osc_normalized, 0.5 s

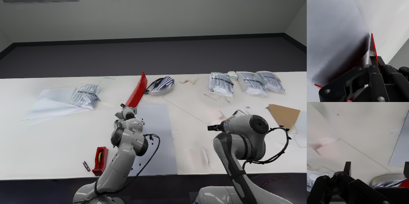R 351 -362 390, 46 -1 -89, 1 100 0, 89. L 828 294 52, 77 28 -58, 31 63 71, 7. Camera -47 33 1131, 65 -2 -76, -5 -100 -2

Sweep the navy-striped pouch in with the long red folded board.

[0.000, 0.000, 0.000, 0.000, 0.000, 0.000, -1.00, 0.032, -0.376, 0.003, 0.002, -0.003, -0.210, 1.00]
